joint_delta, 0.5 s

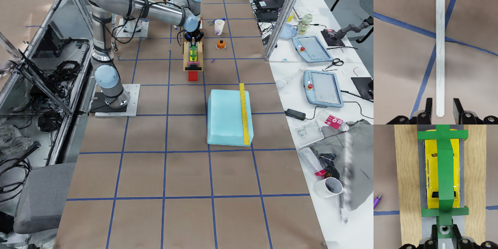R joints 115 -71 98 -117 -92 -244, 481 -9 132, 0 -2 -100, -100 2 0, 20. L joints -32 -76 -139 -55 89 129, 280 569 99, 0 0 -100, -94 -33 0, 29. Camera 434 -1117 997, 0 49 -87, 100 -1 -1

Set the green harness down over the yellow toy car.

R504515509481491504480 L500500500500500500501
